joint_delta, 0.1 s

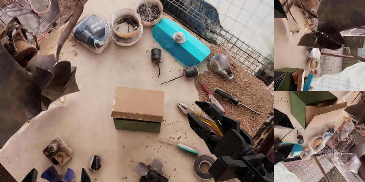R joints 29 -64 26 -151 3 36 -21, 351 -136 160, 85 37 -38, 53 -53 66, 34. L joints 71 9 6 -147 7 -3 -5, 268 216 181, 95 -15 -25, -16 -99 1, 108. Camera 168 54 831, 36 -6 -93, -16 -99 0

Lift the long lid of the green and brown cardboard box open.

R449488582509603510538494
